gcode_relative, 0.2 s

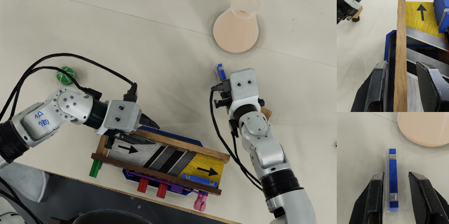R 420 -105 47, 76 38 -52, 44 -90 -1, 22. L 257 22 128, -5 -86 -50, -100 5 1, 25. Camera 102 -44 918, 25 6 -97, 22 -98 0

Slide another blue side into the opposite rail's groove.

T1 G91 G1 X0.0 Y0.3 Z0.5 A0.0 B0.0 C0.0 S21.9
T2 G91 G1 X0.0 Y0.0 Z0.0 A0.0 B0.0 C0.0 S26.2
